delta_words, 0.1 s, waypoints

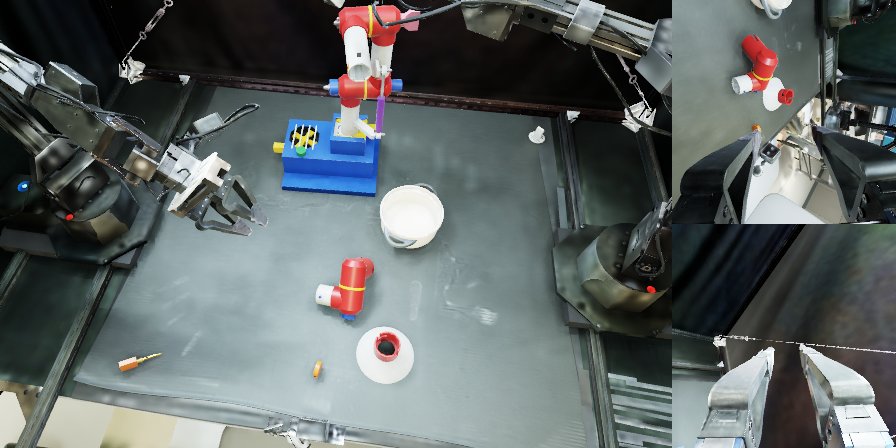R -59 308 669, -83 -2 56, 45 -63 63, 23. L -131 575 368, 77 61 -18, 58 -79 -20, 48. Camera 777, -1 84 54, 100 2 0

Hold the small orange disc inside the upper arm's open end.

R left 26 down 38 near 43 tipnear 2 cw 5 tipright 11 open 1 L left 42 down 33 near 34 tipaway 8 cw 5 tipleft 8 open 1
